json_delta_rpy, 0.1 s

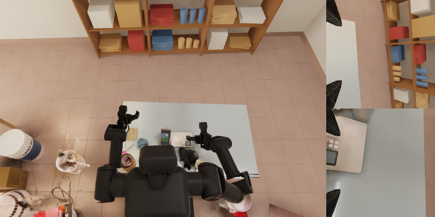R 395 -257 111, 48 22 -85, 12 -98 -18, 95. L 597 218 188, 82 -14 -56, -17 -99 1, 95. Camera -89 -36 1516, 46 0 -89, -2 -100 -2

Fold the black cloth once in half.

{"right": {"position": {"x": -18.5, "y": -2.9, "z": -5.6}, "rotation": {"roll": -1.3, "pitch": 3.3, "yaw": 0.3}}}
